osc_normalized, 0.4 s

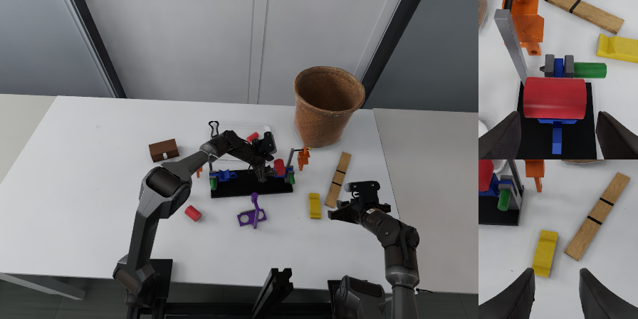R 227 -277 196, 66 14 -74, 20 -98 -1, 37. L 394 -72 112, 11 -71 -70, -99 -16 1, 61. Camera -141 24 937, 56 2 -83, 6 -100 2

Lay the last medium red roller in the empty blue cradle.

[0.008, 0.223, 0.114, -0.015, 0.020, 0.118, -0.02, -0.140, 0.310, 0.133, 0.005, 0.020, 0.234, -0.24]
